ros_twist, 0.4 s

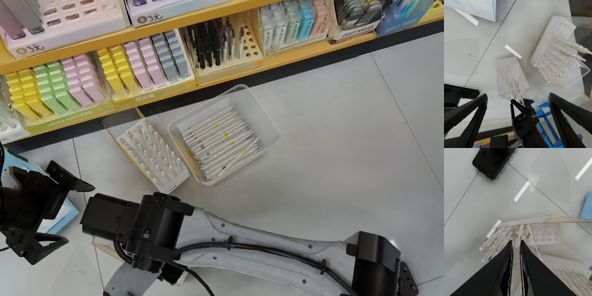R 183 103 141, -17 24 -96, 78 63 2, 14. L 299 212 201, -6 -40 -91, 68 -69 26, 98. Camera 150 -3 792, 30 -10 -95, -30 -95 0

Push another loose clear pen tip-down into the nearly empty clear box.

right_twist: {linear: {x: 0.008, y: 0.018, z: 0.000}, angular: {x: 0.00, y: 0.00, z: 0.00}}
right_gripper: {position: 0.013}
left_twist: {linear: {x: 0.000, y: 0.000, z: 0.000}, angular: {x: 0.00, y: 0.00, z: 0.00}}
left_gripper: {position: 0.098}
